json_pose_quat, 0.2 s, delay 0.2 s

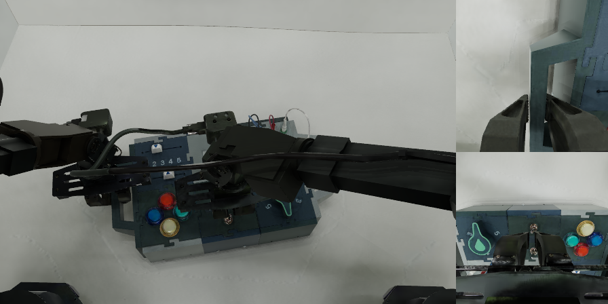R 191 4 131, 0 0 -100, -16 99 0, 7. L 232 207 75, -1 -1 -100, 17 -99 1, 14. Camera -24 9 750, 46 0 -89, 0 -100 0
{"right": {"position": [0.191, 0.004, 0.131], "rotation": [0.002, -0.079, 0.997, 0.001], "gripper": 0.007}, "left": {"position": [0.232, 0.207, 0.075], "rotation": [0.003, 0.996, 0.084, -0.005], "gripper": 0.014}}

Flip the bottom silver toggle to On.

{"right": {"position": [0.192, 0.002, 0.186], "rotation": [-0.003, -0.076, 0.997, 0.001], "gripper": 0.066}, "left": {"position": [0.230, 0.208, 0.073], "rotation": [0.003, 0.997, 0.083, -0.005], "gripper": 0.000}}
